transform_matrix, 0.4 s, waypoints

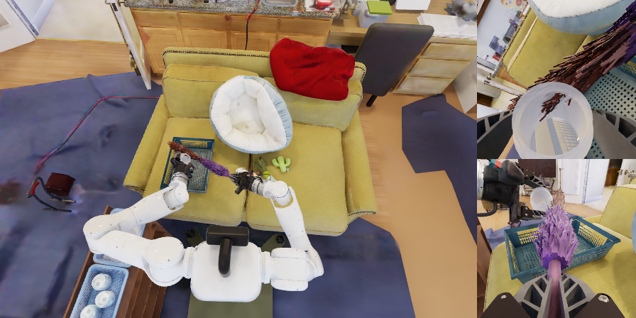R 455 31 207, 42 83 -37, 89 -46 0, 5. L 550 289 213, 91 8 -40, -29 -57 -77, 64. Camera -109 -45 1403, 49 3 -87, 6 -100 0
right matrix: 0.168 0.889 0.425 0.455 0.332 -0.457 0.825 0.031 0.928 0.002 -0.372 0.207; gripper: 0.005
left matrix: 0.291 -0.288 0.912 0.550 -0.815 -0.574 0.078 0.289 0.501 -0.767 -0.402 0.213; gripper: 0.064

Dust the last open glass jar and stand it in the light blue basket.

right matrix: 0.169 0.887 0.430 0.458 0.331 -0.462 0.823 0.038 0.928 0.003 -0.372 0.207; gripper: 0.000
left matrix: 0.287 -0.285 0.915 0.550 -0.816 -0.573 0.077 0.288 0.502 -0.768 -0.397 0.216; gripper: 0.024
